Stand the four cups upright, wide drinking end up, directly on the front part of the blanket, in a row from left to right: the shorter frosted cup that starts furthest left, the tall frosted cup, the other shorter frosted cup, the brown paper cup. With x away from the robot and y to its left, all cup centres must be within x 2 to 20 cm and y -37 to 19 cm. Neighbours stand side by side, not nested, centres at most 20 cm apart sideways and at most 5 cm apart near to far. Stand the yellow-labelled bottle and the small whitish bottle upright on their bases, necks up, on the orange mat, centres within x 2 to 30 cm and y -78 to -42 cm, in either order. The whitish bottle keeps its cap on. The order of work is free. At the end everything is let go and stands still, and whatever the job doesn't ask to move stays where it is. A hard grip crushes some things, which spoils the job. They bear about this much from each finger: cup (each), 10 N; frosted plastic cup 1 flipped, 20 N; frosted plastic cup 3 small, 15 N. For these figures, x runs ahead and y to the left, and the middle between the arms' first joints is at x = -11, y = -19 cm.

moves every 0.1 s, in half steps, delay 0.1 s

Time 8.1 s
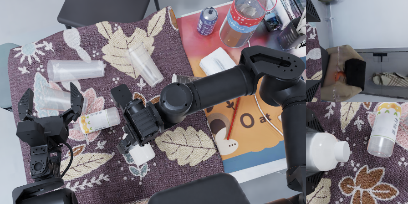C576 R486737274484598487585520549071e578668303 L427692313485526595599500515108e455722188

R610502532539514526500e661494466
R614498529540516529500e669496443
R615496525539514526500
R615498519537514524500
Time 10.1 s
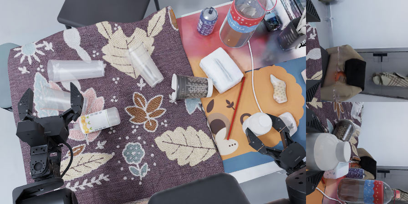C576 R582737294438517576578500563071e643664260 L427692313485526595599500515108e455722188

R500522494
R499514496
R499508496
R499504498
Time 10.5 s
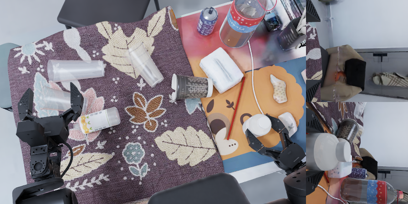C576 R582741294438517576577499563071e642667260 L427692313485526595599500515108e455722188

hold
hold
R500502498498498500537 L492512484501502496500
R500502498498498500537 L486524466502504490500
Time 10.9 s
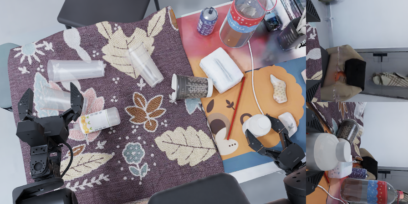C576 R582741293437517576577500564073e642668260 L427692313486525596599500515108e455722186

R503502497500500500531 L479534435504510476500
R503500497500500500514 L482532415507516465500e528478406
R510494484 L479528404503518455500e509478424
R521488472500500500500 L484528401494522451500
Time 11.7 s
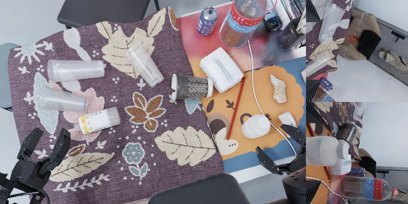C576 R590736285437517576577499564108e644664257 L431701285528527592583444491108e456719175

R527468468 L513532466454504460500e367426397
R520478476 L519544464441502454500e356390369
R510490486 L526560469428494451500e354370375
R504498491 L529576476416486448500e363366404
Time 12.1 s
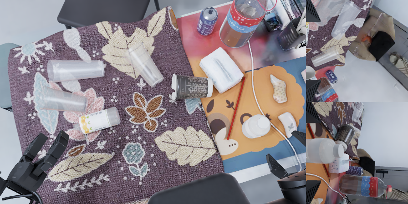C576 R594730279437517576577499564108e646658255 L433701282535537586571430501108e439711165

R501500494 L534586486415480454500e387386447
R500502494 L537586493420478464500e415420487
R500502494 L537564501439478472500
R499502496 L531546510448474479500
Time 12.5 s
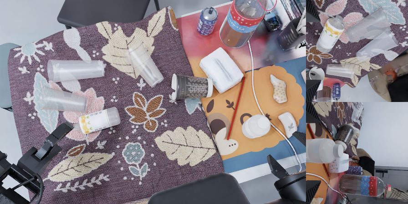C576 R595730279437517576577499564108e647658254 L437715281538566565545426550108e419693157

L527540515452470480500
L529536517455470481500
L528536519457468483500
L525532523459468483500
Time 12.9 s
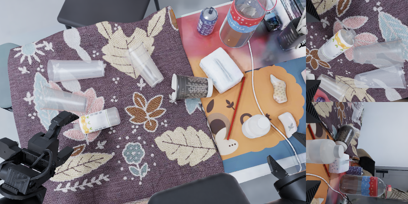C576 R595730278437517576577499564108e647658254 L441724284535581547519445581108e410690166

L525530523461466484500
L521530524463464484500e466496601
L521526524468468486500e478498597
L513526522471468491500
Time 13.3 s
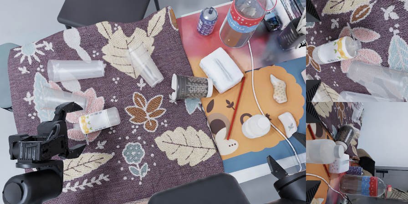C576 R595730278437517576577500564108e647658254 L444731288535588532490470595108e403691185

L514520518479476493500
L515512514485484492500
L504506509493490496500e491488529
L503502505e486482513
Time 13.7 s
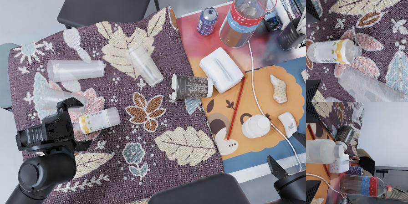C576 R595730278437517576577500564108e647658254 L446735291535590525473484595108e404693197

L496500501
hold
hold
hold
L507522506500500500473
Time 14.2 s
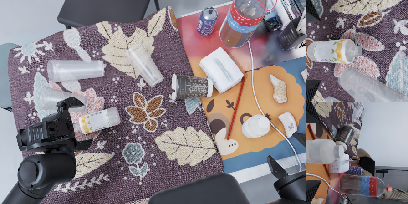C576 R595730278437517576577500564108e647658254 L446735291535590525472485595108e403692198

L511546513500498500473
L521564516498498500475
L525572515498500500485e517520515
L526564513e513516514
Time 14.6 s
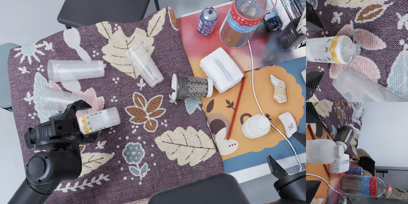C576 R595730278437517576577500564108e647658254 L449744294535590526471484594082e405695199

L518550511
L514536510
L511526507
L505512503
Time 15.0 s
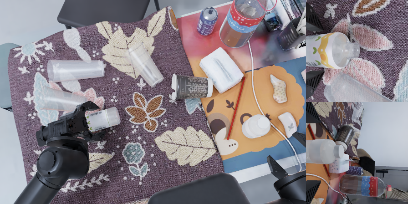C576 R595730278437517576577500564108e647658254 L452753296535590525472485595080e407697201

L501504502
hold
hold
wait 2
L501500502500500500476
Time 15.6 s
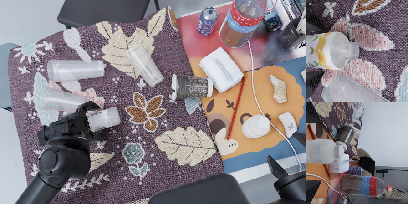C576 R595730278437517576577500564108e647658254 L453754296535590525472485595080e408698201

L500500502500500500476
L500500500500500500480
L500500498500500500492
L500500498500500500494
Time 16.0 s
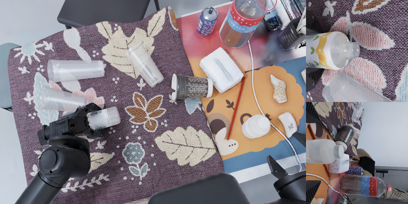C576 R595730278437517576577500564108e647658254 L453754297535590525472484595063e408698202

L500500498500500500494
L500500498500498500494
L497482497500500500504
L493462494
L488438497
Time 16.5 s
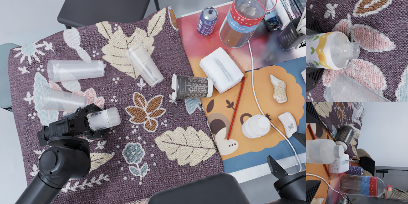C576 R595730278437517576577500564108e647658254 L453752295535590525472485595063e407697201

L490426498
L492430500
L494442500
L496466501
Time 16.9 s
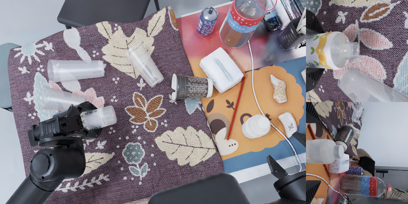C576 R595730278437517576577500564108e647658254 L451740294535590525472485595063e404694203

L497486503e490486506
Le493488504
hold
hold
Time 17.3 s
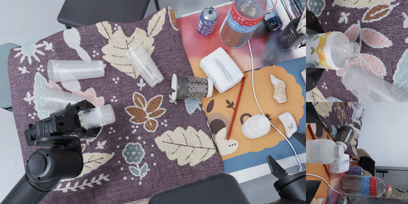C576 R595730278437517576577500564108e647658254 L450737295535590525472485595063e403691204

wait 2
L517498504505508505500
L537496507510518509500
L567492511515532514500
L585488513520538517500
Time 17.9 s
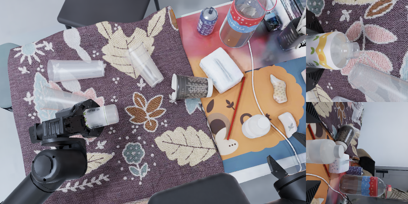C576 R595730278437517576577500564108e647658254 L455736296532591527481478596063e403691206

L607488510524546520500e506494551
L613488510526548521500e511494556
L615488510530548522500
L617490509530548522500
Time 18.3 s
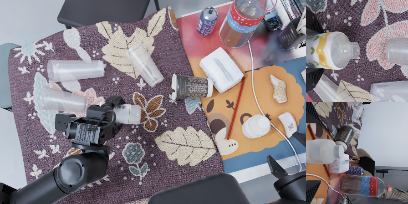C576 R595730278437517576577500564108e647658254 L474733300528589535514460591063e406692215

L618494505528548519500
L616494506530546520500
L612496507530544520500
L612498507532546520500
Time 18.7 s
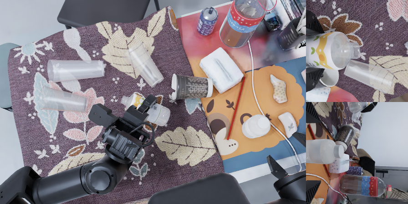C576 R595730278437517576577500564108e647658254 L498731302528584546548446569063e412694226

L607498510534544521500
L605500508534542521500
L605500510536542521500
L600502511538542522500
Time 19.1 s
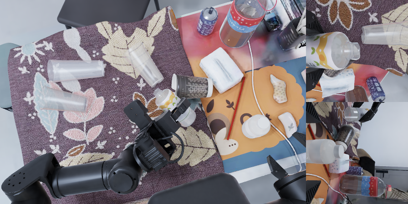C576 R595730278437517576577500564108e647658254 L520729304533575557573441535063e421696235

L597506510537542524500
L590508510537540524500
L586510511539540524500
L582514510541538525500e539500526
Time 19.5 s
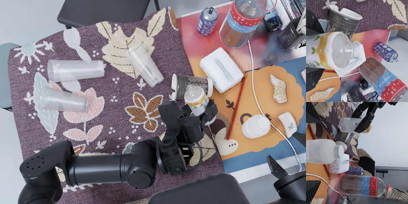C576 R595730278437517576577500564108e647658254 L540729306540563566586450495063e429694244

L574518510541536525500e538504522
L568524509541536525500
L553528509539532526500
L543530509535528525500
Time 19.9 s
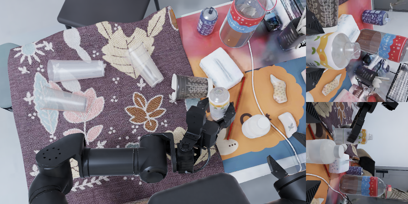C576 R595730278437517576577500564108e647658254 L555731308549549572587472459063e436694250

L532528506530522522500
L521528505524518518500e515508500
L514528503519514513500e508516492
L508528502514510510500
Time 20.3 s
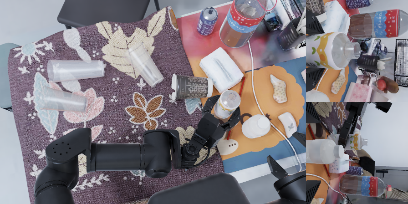C576 R595730278437517576577500564108e647658254 L561736310554540574582495442063e440693252

L506528500507506506500
L504526499
L502520500
L502514499e502520482
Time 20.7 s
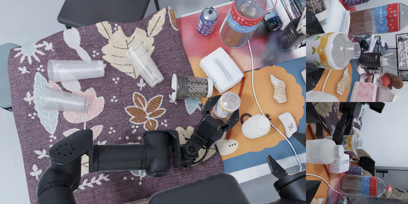C576 R595730278437517576577500564108e647658254 L562740310555539574580501440063e441694251

L502508499e500518484
L498504500
hold
hold
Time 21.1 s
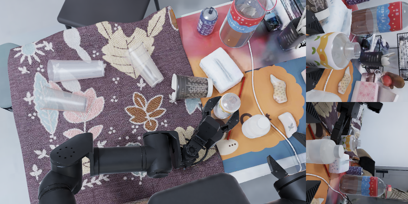C576 R595730278437517576577500564108e647658254 L563742310556539573580501439063e442697250

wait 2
L500500500500500502540
L500500500500500502540
L499498498500500500539
L497496497500500500522
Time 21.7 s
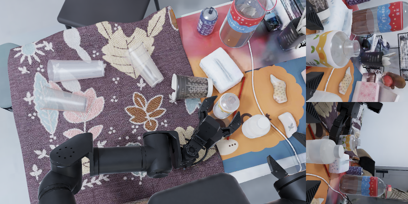C576 R595730278437517576577500564108e647658254 L562742310556539573579501439091e441697249

L486486482500500500509
L475476469e464504479
L446468462487492501500e444500469
L420462464475484500500
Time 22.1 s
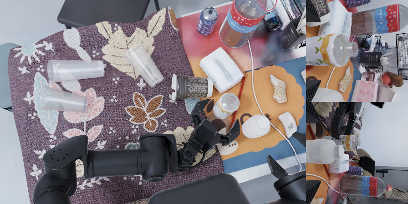C576 R595730278437517576577500564108e647658254 L558739306554541573580500440108e437696247

L411466492465476499500
L408478520456470501500
L411482544456464501500
L413484552458462502500e486484505
